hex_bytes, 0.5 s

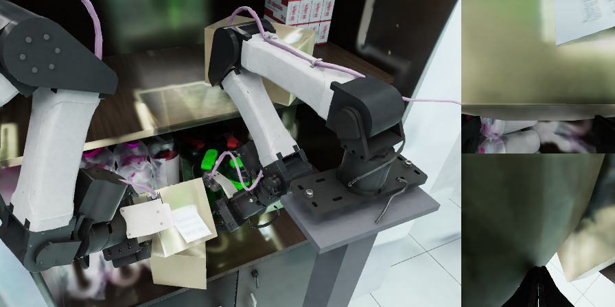R -34 607 530, -78 63 -5, 34 49 80, 0. L -157 533 477, 27 61 75, 33 67 -66, 85. Camera 830, 2 61 79, 100 -3 0

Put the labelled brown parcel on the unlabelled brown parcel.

8599738B16AF8778CBFFF69378D9A27609538B40EB
